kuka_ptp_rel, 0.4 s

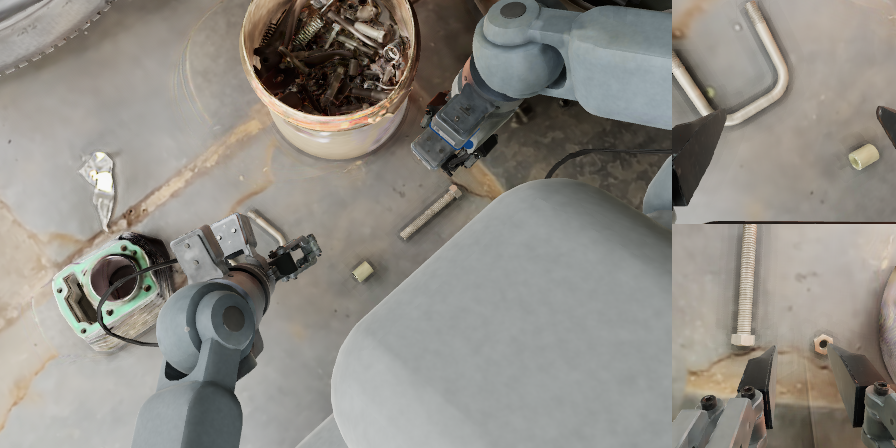R joints -72 43 -1 96 -29 -12 -55, 236 -233 49, 1 27 -96, 100 9 3, 35. L joints 60 -61 21 -94 -71 43 -28, 275 -4 53, 14 -41 -90, -30 -89 36, 91. Camera 95 66 1445, 12 -10 -99, -67 -75 0

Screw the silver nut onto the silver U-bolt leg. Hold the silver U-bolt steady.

R: PTP_REL {A1 3.63, A2 2.12, A3 -4.21, A4 1.25, A5 -7.40, A6 -7.22, A7 -3.19}
R: GRIP(35.4)
L: PTP_REL {A1 -4.28, A2 -6.42, A3 0.00, A4 3.40, A5 -18.65, A6 -1.67, A7 -25.23}
L: GRIP(91.8)
